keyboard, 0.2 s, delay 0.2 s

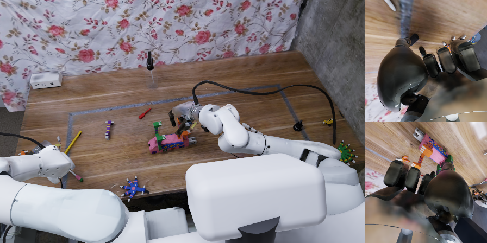R -26 888 668, -32 95 -8, 24 0 -97, 28, tips 1 -152 238, 2 -188 239, 9 -149 145, 31 -152 139, 49 -153 126. L -509 1031 628, 8 97 24, -95 0 32, 30, tips -33 151 226, -32 191 223, -17 158 128, 3 162 122, 21 171 111. Camera 1060, 0 78 62, 100 0 0

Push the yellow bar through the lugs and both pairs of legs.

R> z3 L> f4 w1 z2
